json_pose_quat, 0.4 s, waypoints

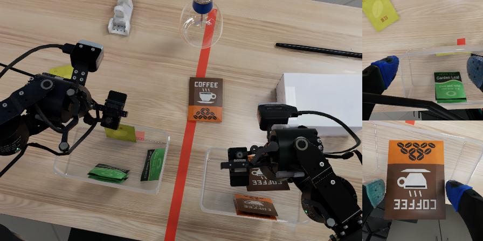R 231 -147 138, 5 2 -100, 21 -98 -1, 71. L 301 177 144, 33 -3 -94, -9 -100 0, 78. Camera 53 -32 911, 30 6 -95, 18 -98 0
{"right": {"position": [0.231, -0.147, 0.138], "rotation": [0.009, -0.994, -0.105, -0.025], "gripper": 0.071}, "left": {"position": [0.301, 0.177, 0.144], "rotation": [0.006, 0.985, -0.046, 0.167], "gripper": 0.078}}

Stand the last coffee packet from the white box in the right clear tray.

{"right": {"position": [0.232, -0.147, 0.142], "rotation": [0.005, -0.994, -0.107, -0.026], "gripper": 0.066}, "left": {"position": [0.300, 0.180, 0.143], "rotation": [0.005, 0.984, -0.047, 0.170]}}
